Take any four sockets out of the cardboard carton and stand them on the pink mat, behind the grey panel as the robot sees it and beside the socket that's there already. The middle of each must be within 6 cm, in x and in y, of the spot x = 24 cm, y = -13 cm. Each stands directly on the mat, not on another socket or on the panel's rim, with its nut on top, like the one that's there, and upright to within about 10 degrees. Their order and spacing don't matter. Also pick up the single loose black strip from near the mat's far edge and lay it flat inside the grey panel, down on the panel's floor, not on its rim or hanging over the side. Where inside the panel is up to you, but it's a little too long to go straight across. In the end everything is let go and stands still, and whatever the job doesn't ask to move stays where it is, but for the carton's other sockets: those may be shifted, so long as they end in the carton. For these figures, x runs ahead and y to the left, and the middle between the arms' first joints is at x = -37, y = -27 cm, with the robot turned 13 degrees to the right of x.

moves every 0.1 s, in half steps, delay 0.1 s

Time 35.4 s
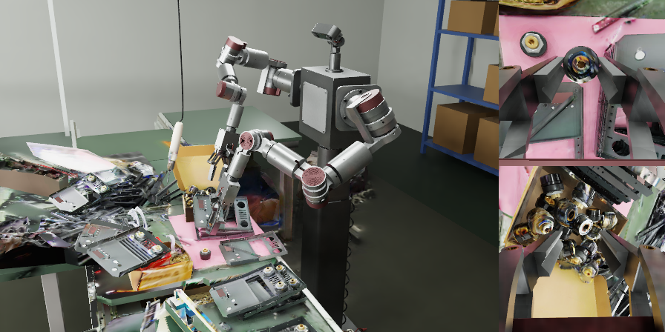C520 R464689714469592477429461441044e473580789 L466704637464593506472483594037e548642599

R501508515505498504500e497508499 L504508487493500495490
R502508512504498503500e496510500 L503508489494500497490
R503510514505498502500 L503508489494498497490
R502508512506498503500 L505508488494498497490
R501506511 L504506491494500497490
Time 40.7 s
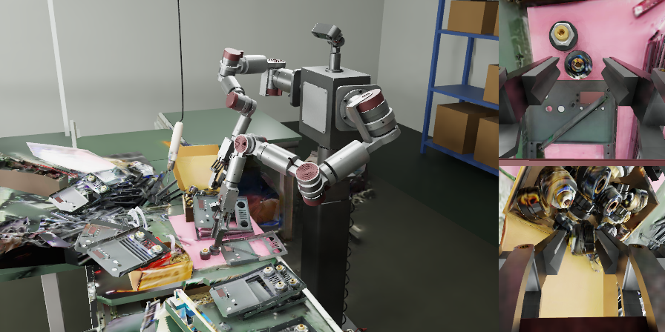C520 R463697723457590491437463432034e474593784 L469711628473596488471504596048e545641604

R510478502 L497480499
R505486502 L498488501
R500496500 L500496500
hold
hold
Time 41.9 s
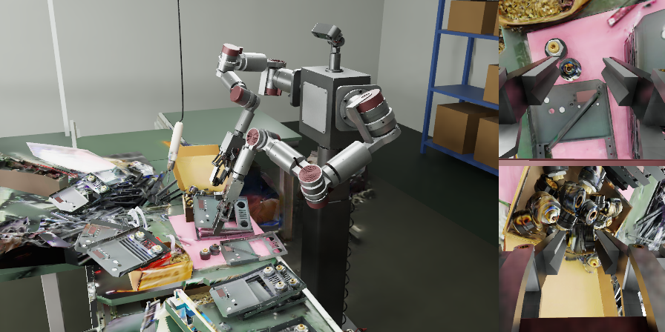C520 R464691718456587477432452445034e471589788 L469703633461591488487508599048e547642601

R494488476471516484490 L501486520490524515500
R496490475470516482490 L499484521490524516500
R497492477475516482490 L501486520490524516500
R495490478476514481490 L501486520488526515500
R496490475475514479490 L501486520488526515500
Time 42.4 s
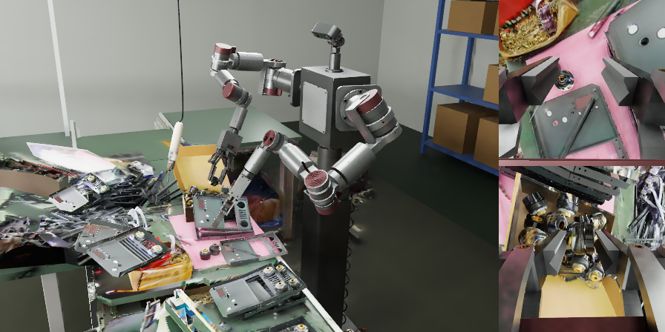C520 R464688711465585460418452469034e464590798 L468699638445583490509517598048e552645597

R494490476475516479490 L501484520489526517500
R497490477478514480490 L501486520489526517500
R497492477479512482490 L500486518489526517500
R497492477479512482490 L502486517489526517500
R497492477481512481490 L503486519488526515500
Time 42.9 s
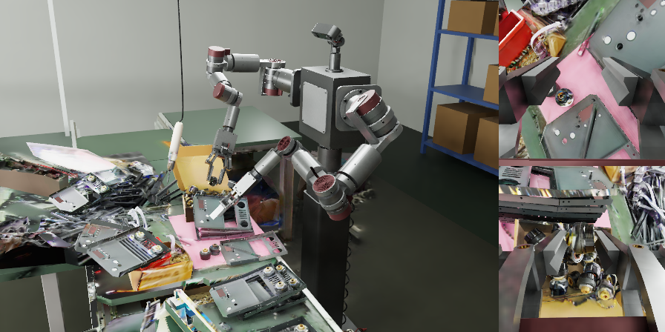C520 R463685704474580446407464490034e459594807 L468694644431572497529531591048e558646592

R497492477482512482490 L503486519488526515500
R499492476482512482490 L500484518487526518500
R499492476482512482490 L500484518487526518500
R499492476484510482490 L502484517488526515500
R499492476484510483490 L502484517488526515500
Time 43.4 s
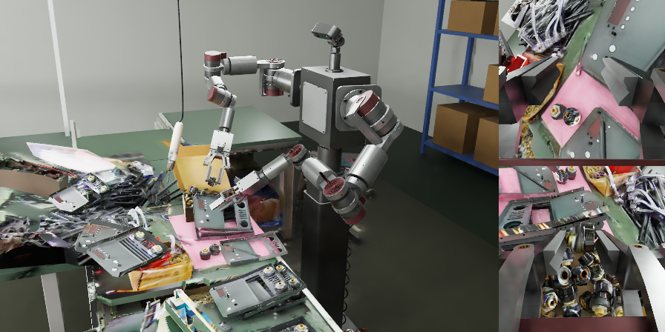C520 R464683697481573435402479505034e457600813 L468689650421560509544547577048e565646585

R499492476484510483490 L502484517487526518500
R499492476485508485490 L502484517487526518500e535498477
R499494476484510483490 L502484517488526515500
R500494475483510484490 L502486517488526515500
R499494476485510485490 L499482516486524516500
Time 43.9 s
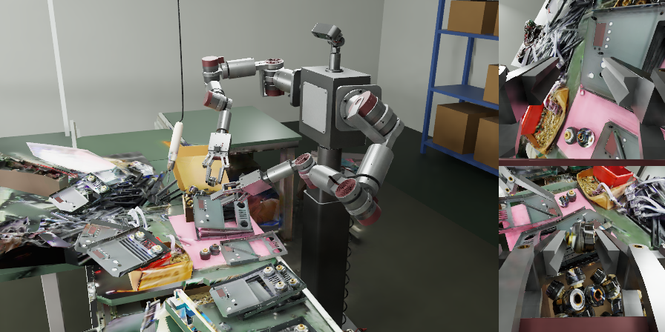C520 R464680690486565426401497516035e456606816 L468684657416549524552562558048e573644579

R500494478485508485490 L502484517488524515500
R500492475485508485490 L501482515490522515500
R500498487493506490490 L501490506491514509500
R500496487494504492490 L499490507493512508500
R500494482491506491490 L499488512492514511500
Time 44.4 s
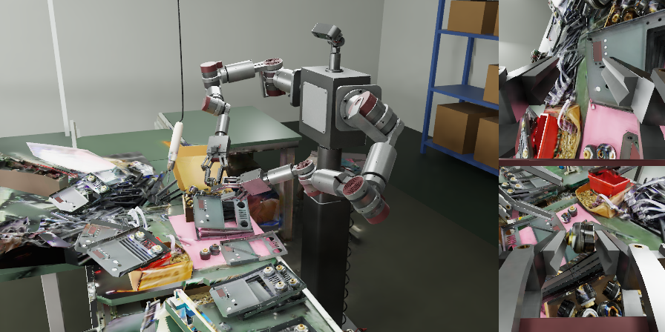C520 R463678685488558420403510523035e456613817 L468680661416541535553574542048e577641575

R501496484491506491490 L501490511493514508500
R502496486492504493490 L501490511492512506500
R502496486492504493490 L497488508493512508500e507500496
R500498487494504492490 L498488510495512507500e510502497
R501498488495504494490 L502494508496508505500
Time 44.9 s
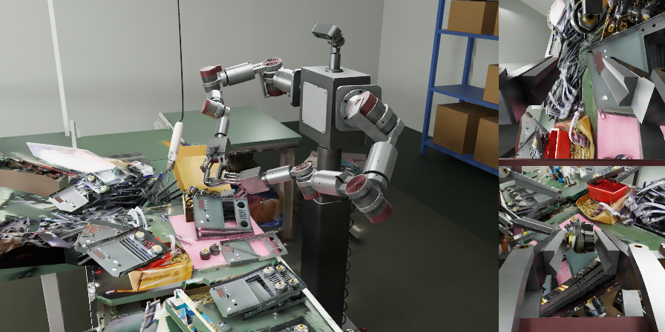C520 R463677681487553416405519526035e457617817 L468677664418537543552580529048e578639573

R502496490495504494490 L501492506497508506500
R502498490495502494490 L500492504497508506500
R500498491495502496490 L500496504496506505500
R501498493495502496490 L498494505497506504500
R501498493 L500494504497506504500
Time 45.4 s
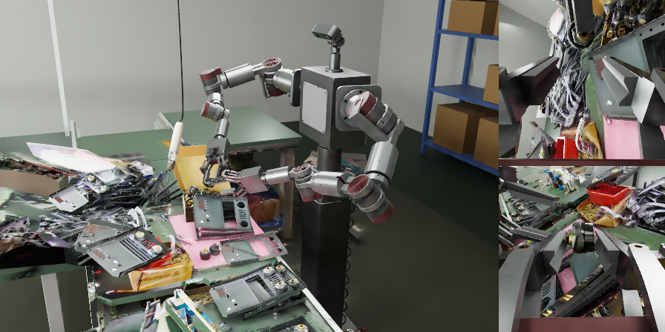C520 R463676678488549414407526528035e458620816 L469676666419535547550583523048e579639572

R501498493496502497490 L500496504496504502500
R501498493495502496490 L500496504496504502500
R500500496 L499494503497504504500
R503498496498502496490 L499496503
R502498495 L501498502499504503500
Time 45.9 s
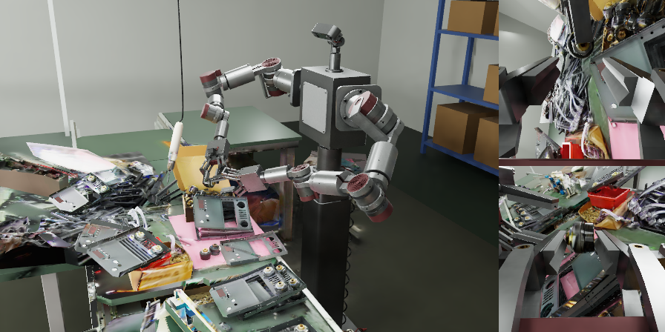C520 R462675676488547413409529529035e458622816 L469674667420534550549585519048e579638572

R500500496497502499490 L499496503497504504500
R500498496 L500498504
R498500496498500496490e499498498 L500496504498504501500
R500498496498500496490 L502496504
R500496496496502497490 L498496501497504504500
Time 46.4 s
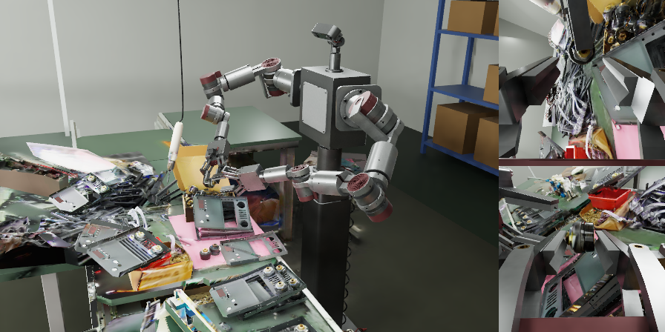C520 R463675675488546412410532529035e459624816 L468673668421533552547587517048e579637572

R500498496 L499498503
R500500496499502498490 L499498503498502501500
R500498496496502497490 L501496502498504501500
L501496502
hold
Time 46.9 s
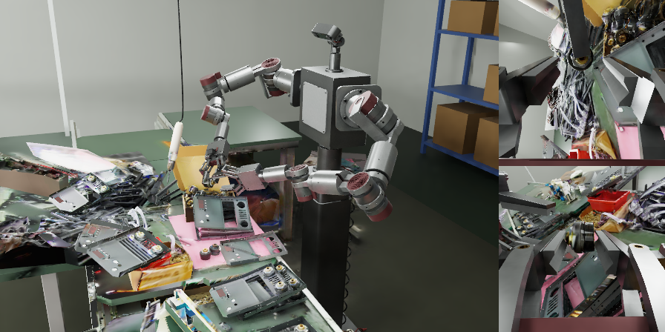C520 R462675674487544411411534530035e459625816 L469672669422533554546588514048e579637572

hold
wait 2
L491506505505502506500
L483510511513504511500
L488518515515504510500
L492522520514504506500
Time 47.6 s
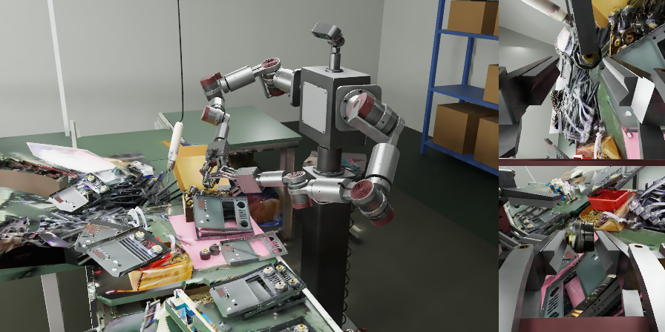C520 R463675674487544411411534530035e459626816 L466672669421525556541590517048e583645575

L488518520511502503500
L485512519506502503500
L484506517
L484504517
L487502514
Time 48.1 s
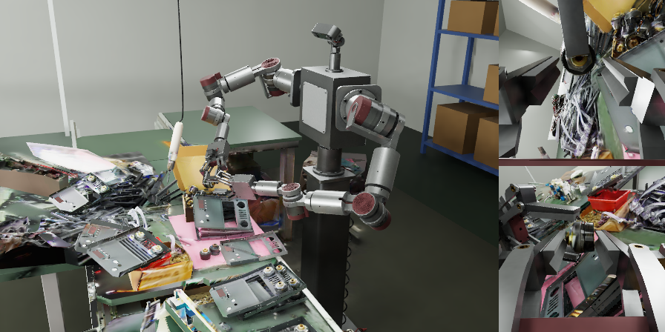C520 R463675674487544411411534530035e459626816 L462676673422519559538590522048e586658585

L489500510
L494500505500500500460
L499500503502500499460
L500500500500500500463
L500500500500500500463
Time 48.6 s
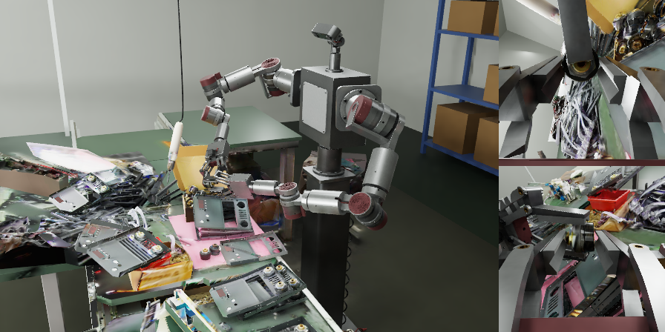C520 R462675674487544411411534530035e459626816 L460676675422519559538590522037e584658586

L500500500500500500463
R500500500500500500514
R502500499500500500512
R500500500500500500509
hold
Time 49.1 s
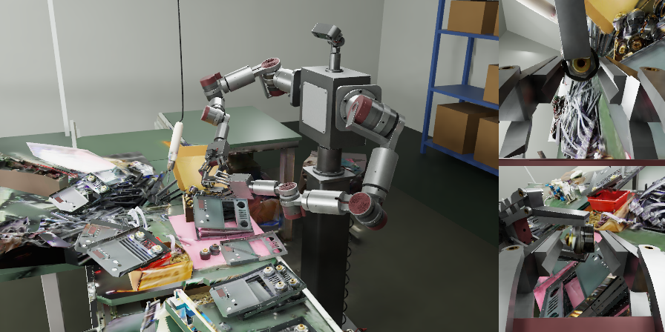C520 R462675674487544411411535530044e459626816 L460676675422519559538590522037e584658586

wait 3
R501496511 L500504491501498497490
R502490521 L499510480499496494490
R500494525503510501500 L496514475497486486490
R498502526504520500500 L497514472498478479490
R501510527503520501496 L498514470496476475490
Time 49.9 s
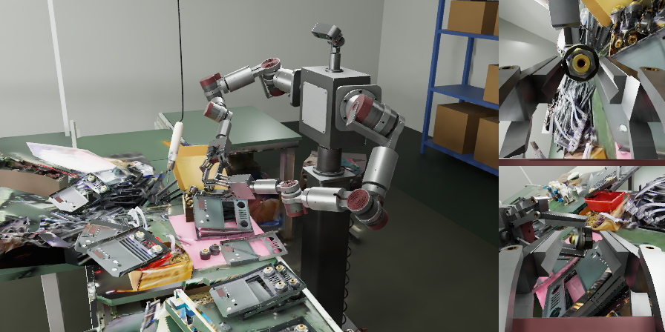C520 R463673678483544412413535535045e459628819 L460679672420526554544586525037e581653583

R501516527503516501500 L494512467494476476490
R501516524503514501500 L493508470497478477490
R501516524503512501500 L496510475500478478490
R503516523503510501500 L498512479500480478490
R503518523502510499500 L499514480500482478490
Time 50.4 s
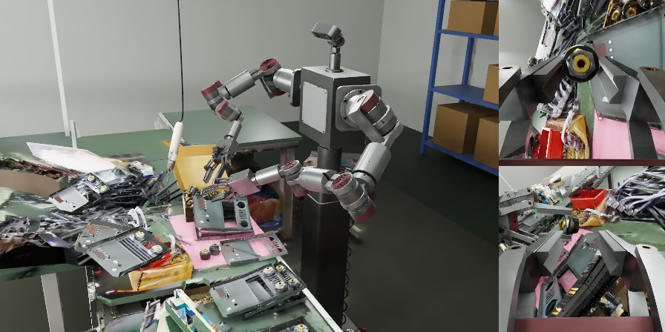C520 R463676685470546416418533547042e463637819 L460684664418546535557575534037e568639578

R503516523502510499500 L499512480501482477490
R500516522502510499500 L501512479502484478490
R500516522500510500500 L501514481502484478490
R503518523500508500500 L500516482502484478490
R503518523502508499500 L501514484503486480490
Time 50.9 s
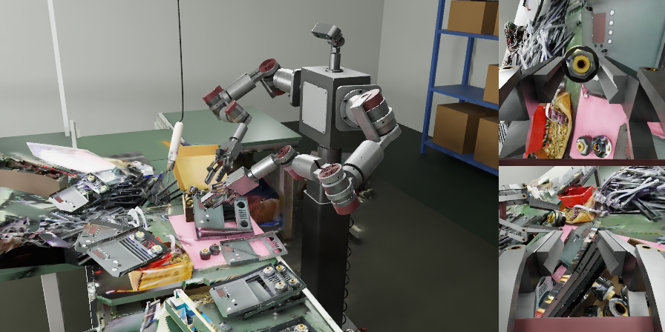C520 R463680691463547420423533555042e466643820 L460689658425562523565561545037e559632581

R500518522503508501500 L500516482503486480490
R502518521503508501500 L500516482503486480490
R502518521502508499500 L500516482504488482490
R502518521500508500500 L500516482504488482490
R500518522500508500500 L501516479504488482490
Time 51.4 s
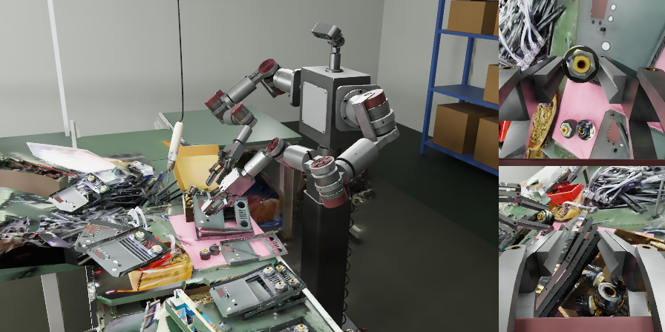C520 R463684696457548424428532561042e469647821 L461695652436575516569547555037e553628583

R502520521502508499500e506508503 L500516482505490484490
R502520521502508499500 L501518481505488484490
R502516521500506500500 L501518481507488483490
R500518522500508500500 L501518484507490483490
R500520522502508499500 L501518484508490485490
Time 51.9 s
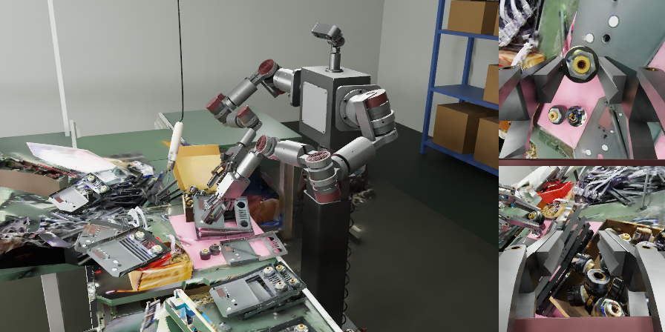C520 R463689702451548427433532567042e472651822 L462700647447584514569533565037e550624585

R501518520502508499500 L501516484506492486490
R500512513 L499510489504496491490
R502512512502504499500 L498508492505494493490
R500512513502506499500 L501512488506494490490
R501512511499506498500 L501510488504496491490
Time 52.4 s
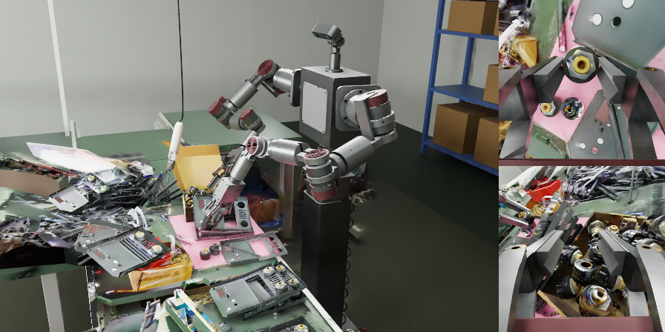C520 R463693707447549431437532571042e474654823 L463704643456589515568522570037e548622586

R501512511499506498500 L500510491504494491490
R500512513500506500500e500500496 L500510491505494493490
R499510512e499498494 L500508491505496493490
R499506507501504502500 L502510490503496494490
R500508509 L501508493503496494490
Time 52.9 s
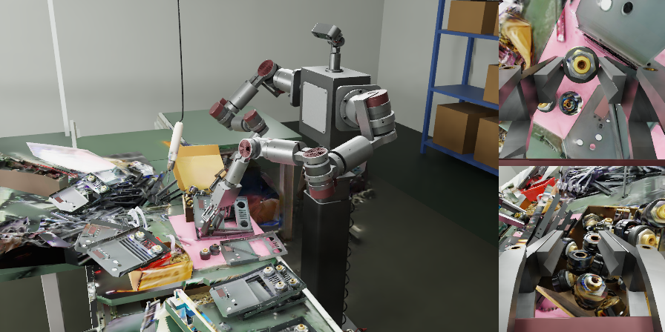C520 R463695709444549433441533573042e476655823 L463707640462591517566514574036e547622586

R501508506502504499500 L500508496503498494490
R499508507502506499500 L500506496
R500506504 L500504496503498496490
R500506504499502498500 L500504496504498495490
R500506504500504500500 L500506496
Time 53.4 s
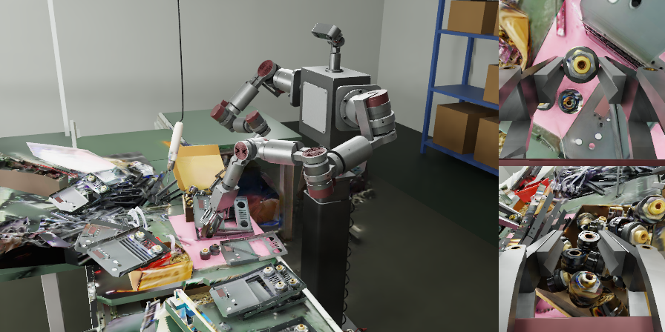C520 R463697711442550436443532576042e478657822 L463709639465592518565510575036e547622587

R500504504 L500504496501498497490
R501504502499502498500e498496492 L501504497501498497490
R499504503499504498500e497496490 L499504498503498496490
R499502503501504502500 L499504498
R501504502500504500500 L499502498
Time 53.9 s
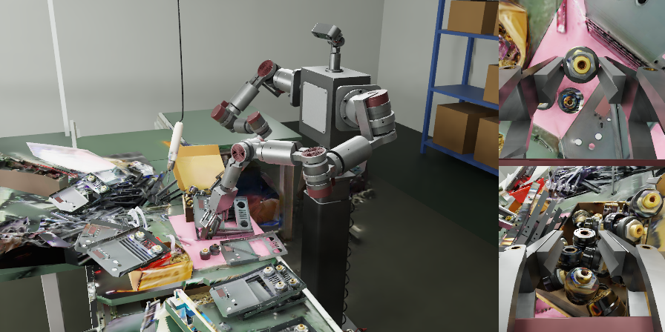C520 R463698712440550438446533578042e478657821 L462710638468592520564506577036e546622588

R500504500499504498500 L501502497502498499490
R498504501502504499500 L501504497503498496490
R499504503502504499500 L500504496
R499504503500504500500 L499502498504498498490
R499504503500504500500 L501504497
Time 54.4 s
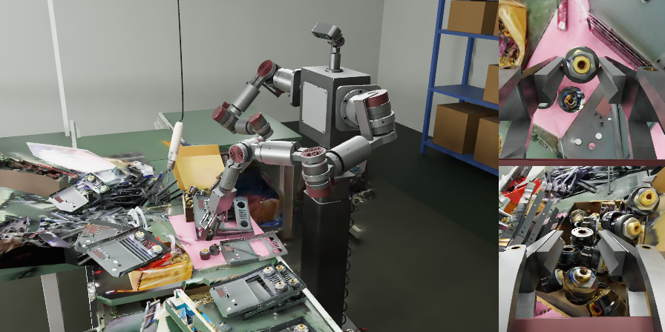C520 R463699713438551440449532580042e480658819 L462710637469593521563504577036e546622588

R499504503500504500500 L501504497501498497490
R498504501500504500500 L501504497
hold
hold
hold
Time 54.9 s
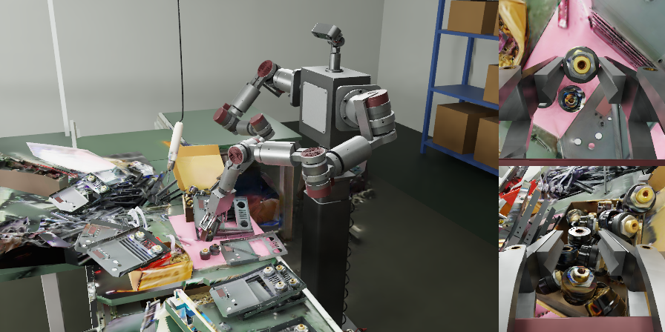C520 R462700713436551442451532581042e482659818 L462711636470593522562502578036e546622589

hold
R495504494503502501500 L499508498500500496490
R488508486504504503500 L501516497500502491490
R486510482504504503500 L500518500501502493490
R485510481 L501520502501500493490
R486510482503502501500 L501520502
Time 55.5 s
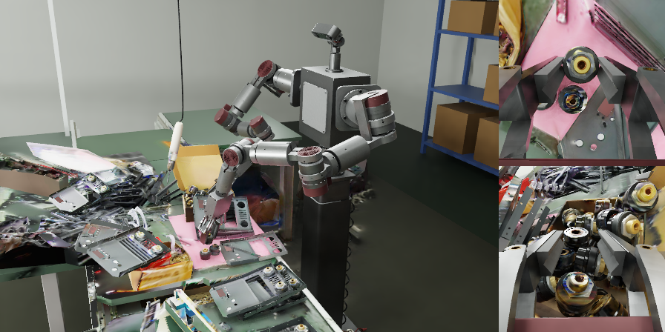C520 R459703711434552445454529584042e483660815 L462714636474594522563499578036e544623591

R485510485 L501518502
R488508486 L500516500
R487508489 L500514500
R488508490 L501512502
R491508491 L501510502
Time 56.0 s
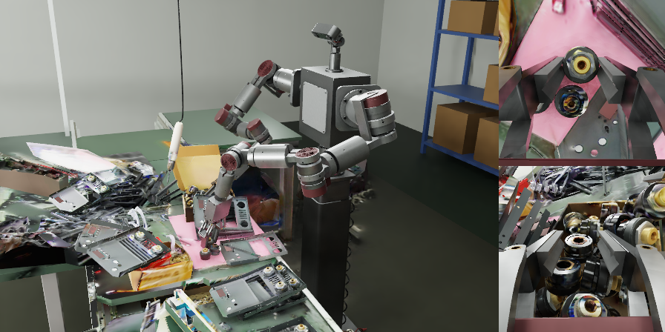C520 R456704707433551446454529584042e484659812 L463718636476595522563498578036e543624594

R495504496500500500460 L500506500500500500514
R498502501500500500460 L500502500500500500514
R499502503501500502465 L500502500500500500513
R499502503501500502465
R499502503502500499465
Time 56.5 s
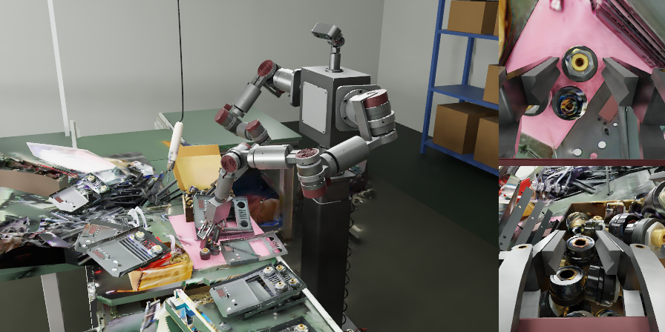C520 R456704705434551445453530583036e484659812 L463719636476595522563498578048e543625594

R497502504
hold
R498494496 L500490500
R498488492 L500482500
R497482490 L500478500
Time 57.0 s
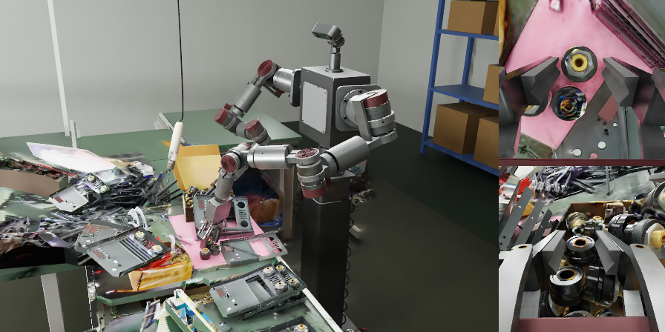C520 R456704705434552445453529584036e483658811 L463719636476595522563498577048e543625594

R496480488 L500476500
R497478486 L499476498
R497478486 L499478498
R497476486 L499476498
R499476485 L497476499
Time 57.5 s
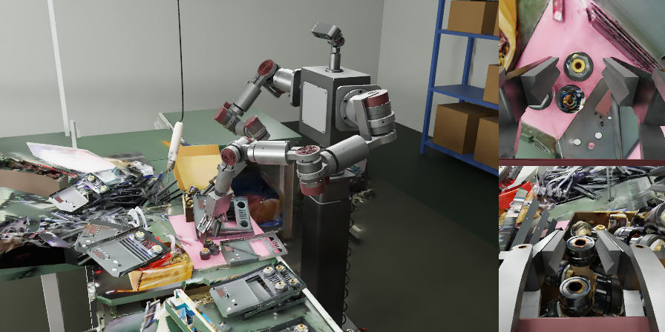C520 R454700703434552446454528584036e483657808 L463713636476595522563498577048e543622593

R499476485 L498476501
R499478485 L500478500
R500486491 L500486500
R500494496 L500494500
L500500500
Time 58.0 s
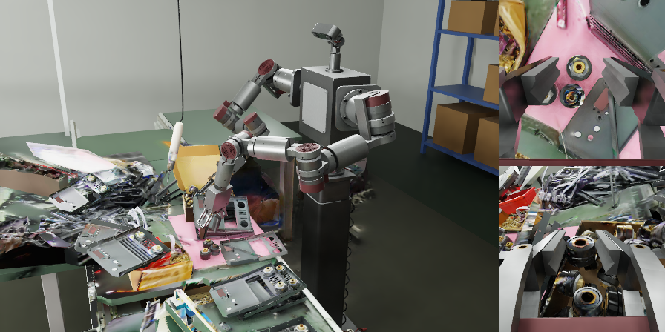C520 R454695700434552446454528584036e482655806 L463708636476595522563498577048e543620591

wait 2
R500492491496500493490 L499490507509492504500
R499484485493502483490 L498480514518486509500
R496480484492502480490 L500480513522484511500
R495480482491502478490 L501480511523482510500
R494480485489504474490 L502482512526482511500
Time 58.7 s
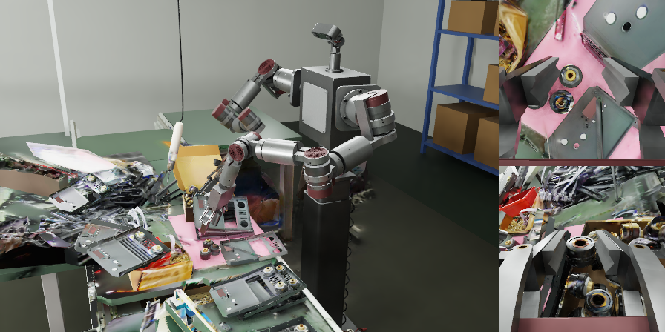C520 R453693698439558445459537584036e480653805 L463704640468589531555491583048e549622585

R497478486488504472490 L502482512524482512500
R497478486487506471490 L504482512526480511500
R495478487486506469490 L502482512527480513500
R497480486483508468490 L504484512527480513500
R495482487483510468490 L504484512526482511500
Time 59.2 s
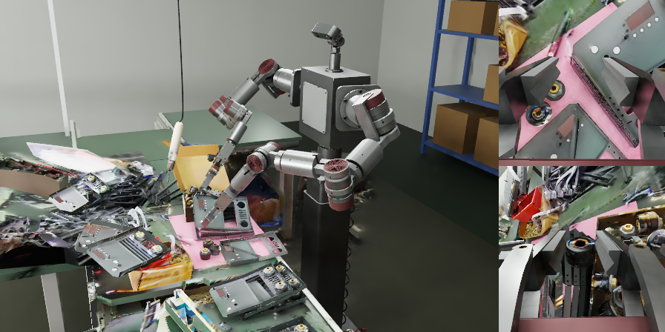C520 R453688694454565440476556579036e476650807 L462698645451575545542475587048e562628576

R497484486484510470490 L504484512528482510500
R499484485484510470490 L505484513527482508500
R500486482484510470490e491494505 L505484513525482509500
R498486479484510470490e493494504 L503484514523482510500
R498486479486510473490 L504486516523484510500
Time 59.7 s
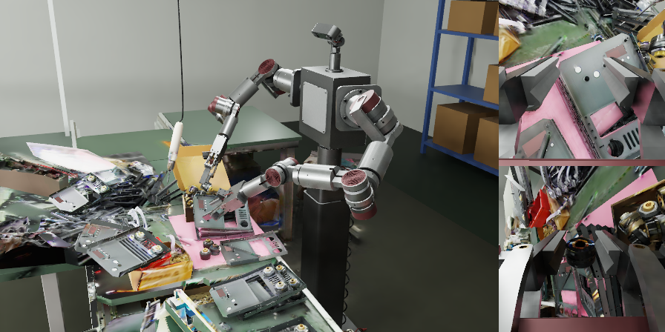C520 R453683690466567434499570571035e475649808 L462692649437558552531457585048e574635572

R498486479486510473490 L506486515523486509500
R498488479486508478490 L508486519522488507500
R499490476486510478490 L506486520522486507500
R500490475488510477490 L504486521522486507500
R500490475489508479490 L507486521522488507500
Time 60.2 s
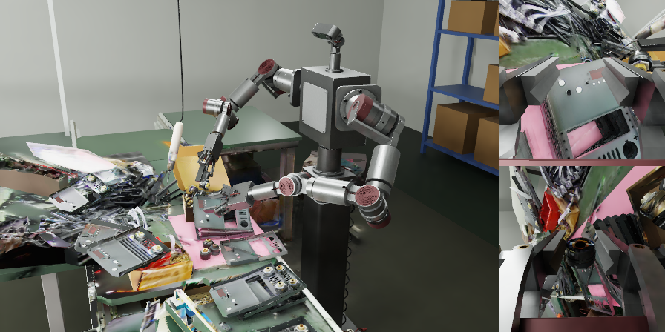C520 R451679683475564427524577559035e475650807 L461686652424540551522441578048e587650577

R499490476489508483490 L506484520522490507500
R499492476490508485490 L504484521519490506500
R502496486494504489490 L502492512510494502500
R502496486495502491490 L502492512510494502500
R500494482494504489490 L501486511511492503500
